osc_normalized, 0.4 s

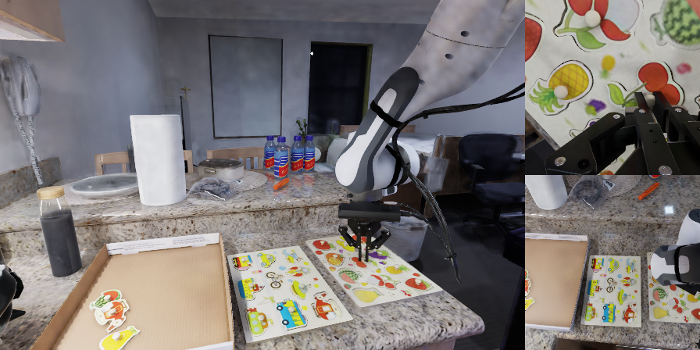R 450 -108 22, -5 -4 -100, 72 69 -6, 12. Camera 10 421 413, 87 -43 -25, -44 -90 0

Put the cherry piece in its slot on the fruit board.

[0.002, 0.001, 0.001, 0.000, 0.000, 0.000, 1.00]
